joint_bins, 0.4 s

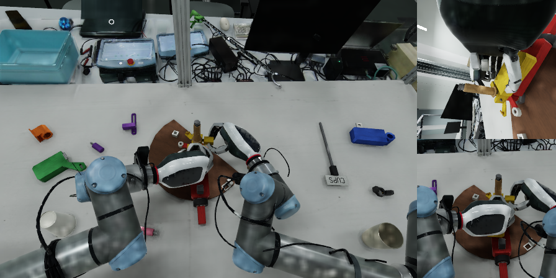R joints 27 -54 91 -212 -47 -60, 609 -98 103, 15 90 -40, 99 -15 4, 23, tips -29 116 187, -30 154 189, -52 159 185, -19 106 114, -62 116 85. L joints -28 -133 -94 23 99 193, 547 -39 122, 49 -7 -87, 12 99 -1, 63, tips -66 -92 182, -64 -173 186, -84 -159 173, -37 -102 119, -79 -117 77. Camera 186 -29 844, 50 -7 -86, -6 -100 5

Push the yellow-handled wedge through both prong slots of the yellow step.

128 130 127 128 128 128 0 128 128 128 128 128 128 128 128 128 128 128 128 128 128 128 128 128 128 128 128 128 40 128 128 128 128 128 128 128 128 128 128 128 128 128 128 128
